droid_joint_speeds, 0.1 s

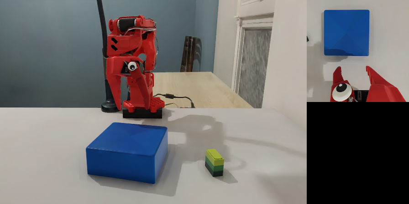R joints 8 -53 56 69 90, 141 -14 76, 30 -3 -95, -18 -98 -3, 45. Camera 574 54 215, -95 -5 -30, -5 100 -1

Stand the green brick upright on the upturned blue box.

[-0.49, 1.29, -0.90, -0.18, -0.25, 0.65]
